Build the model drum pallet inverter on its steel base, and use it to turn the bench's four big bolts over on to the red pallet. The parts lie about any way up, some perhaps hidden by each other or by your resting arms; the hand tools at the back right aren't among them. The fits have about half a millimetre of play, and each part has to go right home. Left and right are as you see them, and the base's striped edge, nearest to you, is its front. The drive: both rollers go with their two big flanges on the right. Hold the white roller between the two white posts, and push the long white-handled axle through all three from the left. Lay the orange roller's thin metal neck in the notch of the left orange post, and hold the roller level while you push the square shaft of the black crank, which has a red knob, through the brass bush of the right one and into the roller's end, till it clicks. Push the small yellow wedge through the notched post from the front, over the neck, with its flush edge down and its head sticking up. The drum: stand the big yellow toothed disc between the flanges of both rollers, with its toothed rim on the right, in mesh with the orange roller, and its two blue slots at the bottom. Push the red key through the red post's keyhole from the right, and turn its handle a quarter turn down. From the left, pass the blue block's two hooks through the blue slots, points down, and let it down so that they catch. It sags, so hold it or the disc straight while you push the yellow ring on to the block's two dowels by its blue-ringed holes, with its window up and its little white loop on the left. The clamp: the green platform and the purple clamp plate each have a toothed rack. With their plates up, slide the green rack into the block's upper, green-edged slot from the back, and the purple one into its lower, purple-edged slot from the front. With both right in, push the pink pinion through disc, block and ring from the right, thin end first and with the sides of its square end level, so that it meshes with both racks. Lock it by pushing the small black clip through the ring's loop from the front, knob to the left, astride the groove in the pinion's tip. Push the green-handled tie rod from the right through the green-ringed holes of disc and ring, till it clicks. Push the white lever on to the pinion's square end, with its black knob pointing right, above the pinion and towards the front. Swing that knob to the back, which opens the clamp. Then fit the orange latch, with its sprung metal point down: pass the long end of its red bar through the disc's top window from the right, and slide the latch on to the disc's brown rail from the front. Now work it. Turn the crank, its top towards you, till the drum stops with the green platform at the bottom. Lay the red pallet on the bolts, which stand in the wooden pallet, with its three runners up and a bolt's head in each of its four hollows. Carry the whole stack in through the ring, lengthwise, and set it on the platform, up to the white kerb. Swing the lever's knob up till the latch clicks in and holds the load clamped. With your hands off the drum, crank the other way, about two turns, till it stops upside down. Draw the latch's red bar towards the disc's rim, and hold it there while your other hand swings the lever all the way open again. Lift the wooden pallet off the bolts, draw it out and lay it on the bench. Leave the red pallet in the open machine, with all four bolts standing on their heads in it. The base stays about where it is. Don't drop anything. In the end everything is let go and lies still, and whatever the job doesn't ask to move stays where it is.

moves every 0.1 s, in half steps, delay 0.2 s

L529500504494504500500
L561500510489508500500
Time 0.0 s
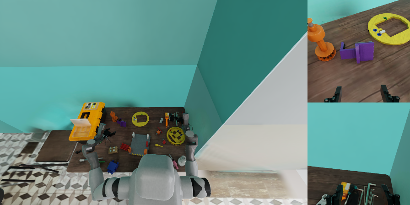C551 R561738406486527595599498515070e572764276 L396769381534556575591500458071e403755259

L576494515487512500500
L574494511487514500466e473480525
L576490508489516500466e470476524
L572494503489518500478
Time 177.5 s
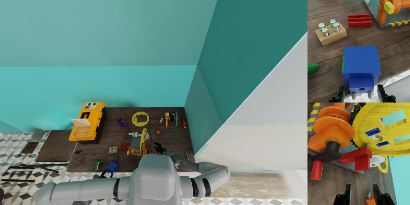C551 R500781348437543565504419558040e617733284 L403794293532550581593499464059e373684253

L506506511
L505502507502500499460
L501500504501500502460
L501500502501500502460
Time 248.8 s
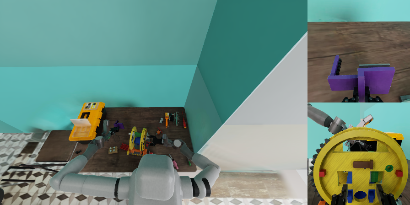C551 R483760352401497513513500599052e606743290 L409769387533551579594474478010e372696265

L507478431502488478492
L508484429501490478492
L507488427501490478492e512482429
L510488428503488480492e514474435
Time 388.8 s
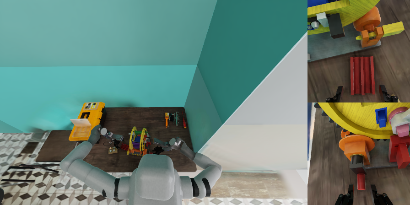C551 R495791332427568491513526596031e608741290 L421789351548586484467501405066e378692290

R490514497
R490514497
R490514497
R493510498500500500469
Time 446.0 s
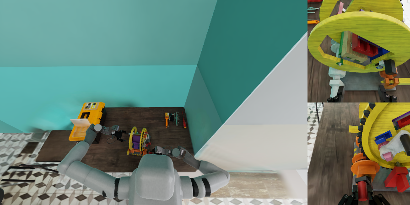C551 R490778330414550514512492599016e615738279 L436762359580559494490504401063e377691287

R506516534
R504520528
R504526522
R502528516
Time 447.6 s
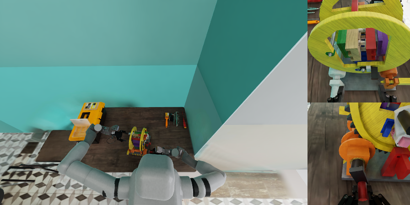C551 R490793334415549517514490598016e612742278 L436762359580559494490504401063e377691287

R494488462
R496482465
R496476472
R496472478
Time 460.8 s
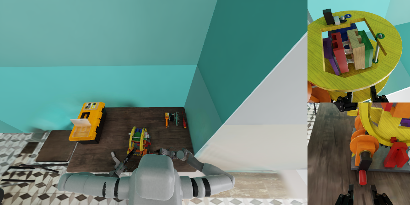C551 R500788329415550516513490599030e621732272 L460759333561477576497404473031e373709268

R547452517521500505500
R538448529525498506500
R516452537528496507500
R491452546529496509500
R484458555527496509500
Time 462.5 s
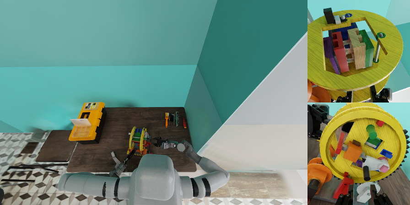C551 R494764352406524526513453587030e615738280 L461760333561477576497404473031e373710268

R493496511503500501500
R498498507
hold
hold
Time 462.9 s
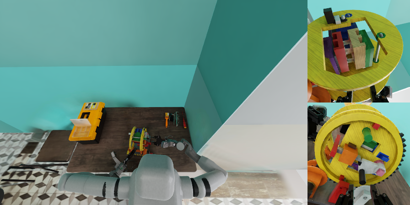C551 R493763354406522526513451586030e613739281 L461760333561477576497404473031e373710268

hold
R485504506
R472506510501498497500
R469504507
R475504507
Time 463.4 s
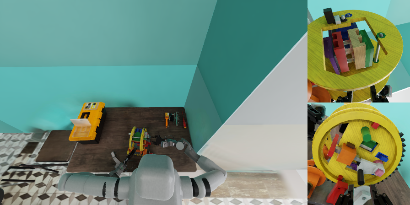C551 R491763356406522526512451586030e612740283 L461760333561477576497404473031e373710268

R482506504
R485506501
R485508501
R484508502
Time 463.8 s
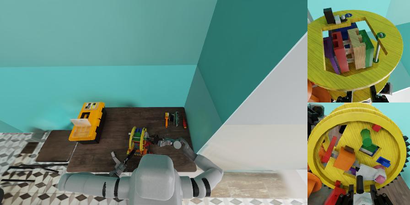C551 R487764357406522526512450586030e608742285 L461760333561477576497404473031e373710268

R484506504
R486506503
R492504501500498500470
R497504499499498498470
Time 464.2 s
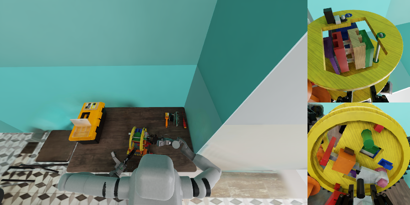C551 R484764358406522526512450586030e607744287 L461760333561477576497404473031e373710268

R499502498499500498483
R500500500500502500487
R500502500500500500487
R500502500500500500487
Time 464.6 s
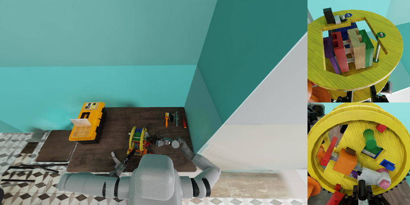C551 R484765357406523525511451586015e606744287 L461760333561477576497404473031e373710268

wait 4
L510496511
L518492521
L522486524499500498500
L516488522
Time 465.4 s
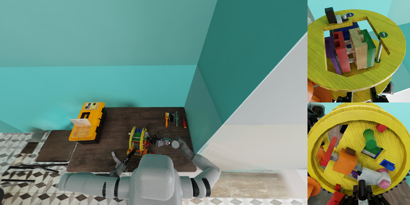C551 R484765357406523525511451586015e606744287 L462760334561478576497403474031e373710268

L514490514
L511492513
L509492514
L509492514e501508491
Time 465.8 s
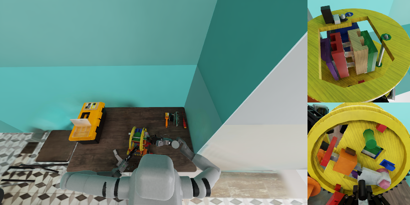C551 R484765357406523525511451586015e606744287 L465759338561478576497403475031e374712269

L509492512e500510489
L508496510
L506498504499500498469
L504498500500500500469
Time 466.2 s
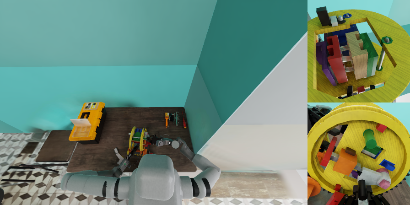C551 R484765357406523525511451586015e606744287 L467758341561478576497403475031e374713269

L502498499500500500482
L502498499500500500488
L502500499500500500488
L502500499500502500488
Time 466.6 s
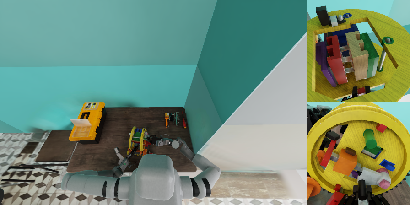C551 R484765357406523525511451586015e606744287 L467757341560478577497403475013e374713269

L500498500
L499498498
L502500499
L502500499
L500498496
L500498494
L501498491
L500498487
L500500487
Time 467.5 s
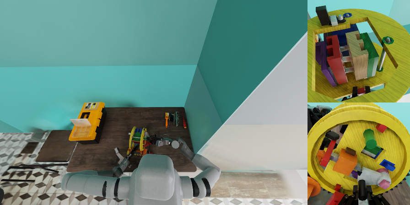C551 R484765357406523525511451586015e606744287 L467757341561478576497403475013e374713269

L500500487
L499498492
L500498494
L500498496
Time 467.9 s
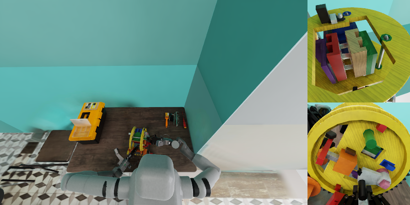C551 R484765357406523525511451586015e606744287 L467757339561478576497403475013e374713268

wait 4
R499494498485500501490
R498490494470500505490
R499486496465500504490
R500486496465500504490
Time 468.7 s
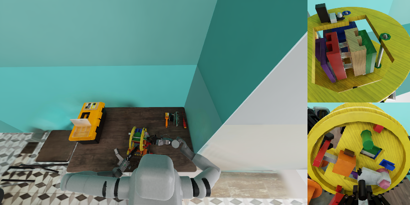C551 R484764357405524522512461591015e606744288 L467757339561478576497403475013e374712268

R501486497465500504490
R499486498465500504490
R500486500465500504490
R500486500465500504490
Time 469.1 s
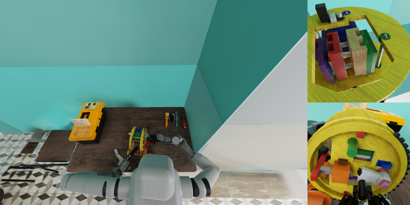C551 R483761356405526516513487598015e605744289 L467757338561478576497403475013e374712268

R500486500465500504490
R501486502465500504490
R501486504465500504490
R500486504465500504490
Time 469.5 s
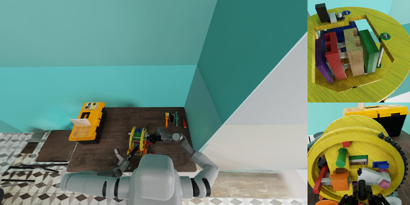C551 R483758355404526509513513598015e604744291 L467757338561478576497403475013e374712268

R500486504465500504490
R500486506465500504490
R500486506465500504490
R500488506465500504490
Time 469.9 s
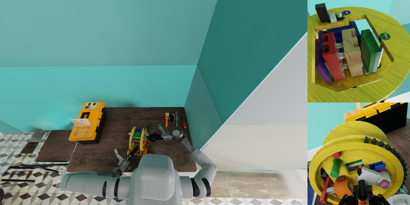C551 R483756356403524502512539591015e601744294 L467757338561478576497403475013e374712268

R501488508464500507490
R502488510464500507490
R502488510465500504490
R500490511465500504490
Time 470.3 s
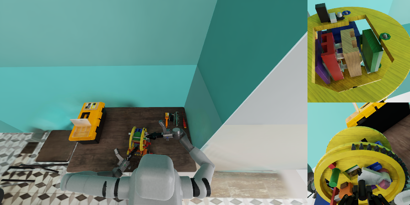C551 R484753357402520497510560580015e598745296 L467757338561478576497403475013e374712268

R500490511465500504490e476510509
R500490513465502504490
R501494508480502503490
R500500504
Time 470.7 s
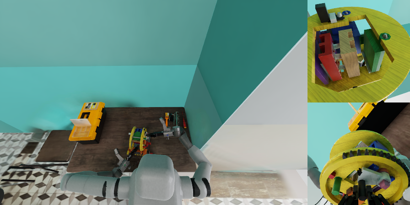C551 R484751359402515491507581559015e594746298 L467757338561478576497403475013e374712268

R500502500504500500490
R499504498510500498490
R499504498514500497490e518486502
R499504498516500496490e520486501
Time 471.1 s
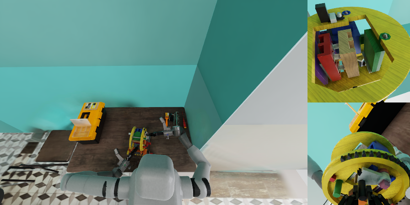C551 R484751359401515491507580559015e594747298 L467757338561478576497403475013e374712268

R501504497510500498490
R500500500
hold
hold
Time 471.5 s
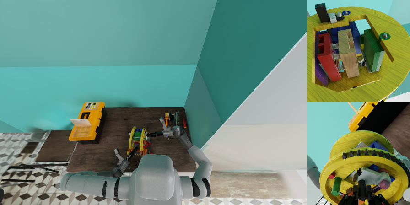C551 R484751358402516492507576564015e596745298 L467757338561478576497403475013e374712268

hold
L501500504
L501500508
L502502512
L501502515
L502502510
L500500506
L500502504
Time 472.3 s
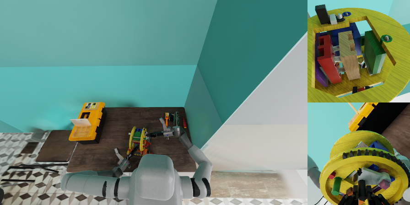C551 R484751358402516492508576564015e596745298 L467757340561478576497403475013e374713268

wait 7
R500500500500500500516
R500500500500500500516
R502502499499500498512
hold
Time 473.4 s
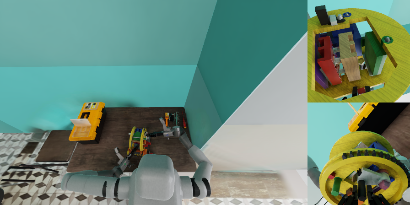C551 R484752359402516493508576565027e596745298 L467757340561478576497403475013e374713269

hold
R499496496
R499496496
R501506487 L500500500500498500516
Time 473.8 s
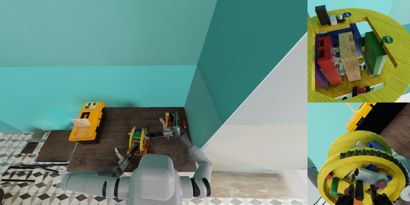C551 R484752359402517493509576564029e596745298 L467757340561478576497403475013e374713269

R503516473 L500500500500498500516
R508534457 L500500500500500500512
R510544447
R508530463
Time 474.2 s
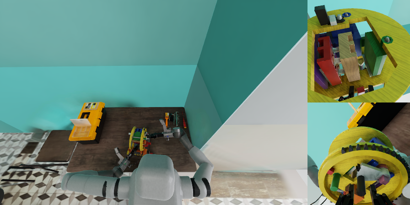C551 R485755355402517494509575565029e598746295 L467757341561478576497403474027e374713269

R502512482
R499498496
R499498496
L489504487
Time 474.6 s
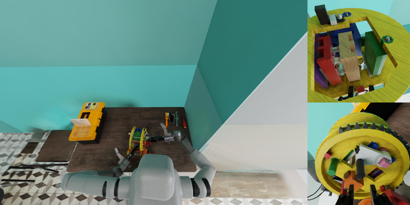C551 R486759350402517493509576564029e600747291 L467757341561478576496403474027e374713268

L480506475
L468516459
L459520447
L451522443502504506500
L451520443507506512500
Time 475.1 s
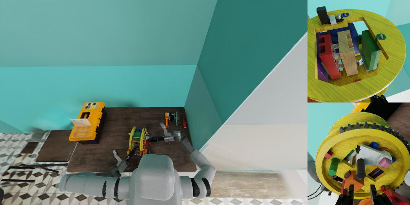C551 R486759350402517493509576564029e600747291 L462758334561476576496404473027e373710266

L450520446509506514500
L450514450515512518540
L447508455520516525540
L451502471520514527530
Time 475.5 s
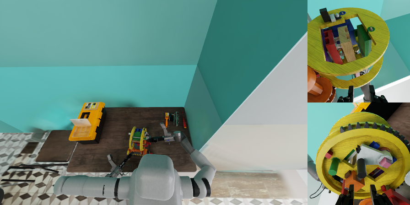C551 R486759350402517493509576564029e600747291 L453760322568476569502406465040e372704263

L459496481522514524512
L467488491523516523500
L470488498524516525500
L472484506524516525500
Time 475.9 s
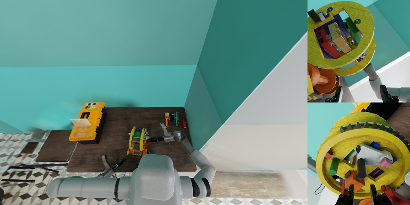C551 R486759350402517493509576564029e600747291 L445760317580479557513414450070e372697260

L476484509524516525500
L479482512524516525500
L480482516523516523500
L482482521523516523500
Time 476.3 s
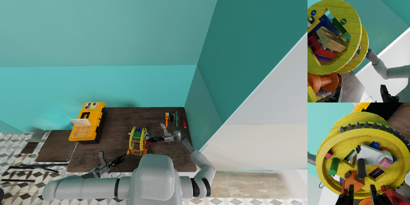C551 R486759350402517493509576564029e600747291 L441757317589486543520427435070e372692257

L485482523522516526500
L488480526522516526500
L491480529522516526500e503484501
L493482534522516524500e501490504
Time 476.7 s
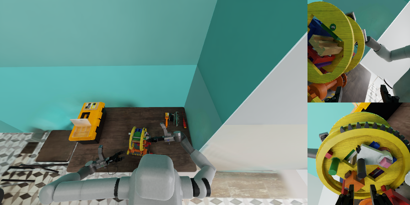C551 R486759350402517493509576564029e600747291 L439755320596497529522441422070e372689256

L495486532520518525500
L499488537520518525500
L502484546522520524500
L509486552522520524500
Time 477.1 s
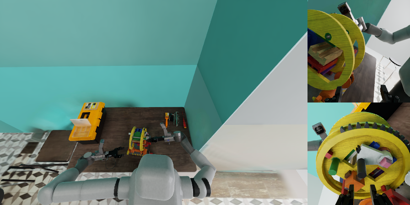C551 R486759350402517493509576564029e600747291 L438752326598512517521457412070e372688256

L510486556522520524500
L515490563521522522500
L519492568521522522500
L520494567520520518500
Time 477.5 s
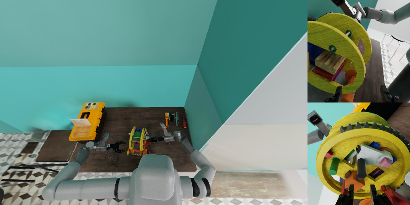C551 R486759350402517493509576564029e600747291 L439752336596529504512472405070e372695261

L518494560518518515500
L516496549514514510500
L513496540512514509500
L507498531510514509500
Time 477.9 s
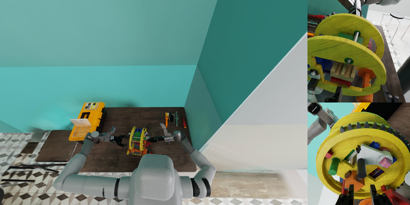C551 R486759350402517493509576564029e600747291 L443752347591541496502485401070e373702271

L503498526510512509500
L502498523509510507500
L502498518507508506500
L499500515508512510500
